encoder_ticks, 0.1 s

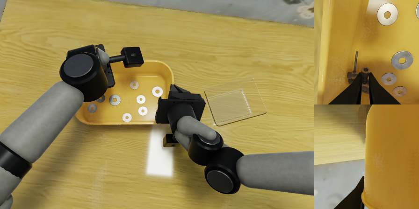R joints -65 20 -111 -90 -76 39 -48, 480 -17 65, 82 6 -57, 3 99 13, 3. L joints -36 30 -45 -88 -29 49 -70, 521 158 33, 7 -6 -100, -97 -24 -5, 10. Camera 269 68 656, 28 -7 -96, -5 -100 6
1311,2278,783,1024,1183,2490,1505,3,1642,2386,1530,1048,1719,2605,1248,10

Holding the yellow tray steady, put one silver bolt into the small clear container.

1310,2278,782,1023,1185,2488,1503,0,1585,2429,1520,979,1741,2648,1193,0
